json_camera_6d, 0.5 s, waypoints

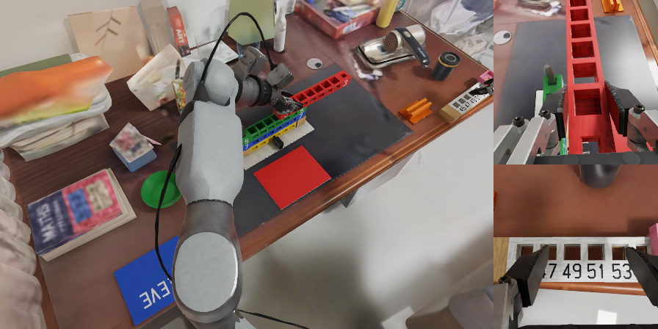R 739 -243 1013, -33 3 94, 81 -50 30, 73. L 127 -161 826, 65 -2 76, 54 71 -45, 32. Camera 814, -1 -52 -86
{"right": {"position": [0.739, -0.243, 1.013], "rotation": [-0.482, -0.864, -0.141, 0.813, -0.502, 0.295], "gripper": 0.073}, "left": {"position": [0.127, -0.161, 0.826], "rotation": [0.533, -0.705, -0.469, 0.545, 0.709, -0.448], "gripper": 0.032}}

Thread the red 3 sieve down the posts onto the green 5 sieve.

{"right": {"position": [0.739, -0.244, 1.013], "rotation": [-0.484, -0.864, -0.141, 0.812, -0.503, 0.296], "gripper": 0.073}, "left": {"position": [0.053, -0.156, 0.826], "rotation": [0.523, -0.707, -0.476, 0.559, 0.706, -0.434], "gripper": 0.000}}
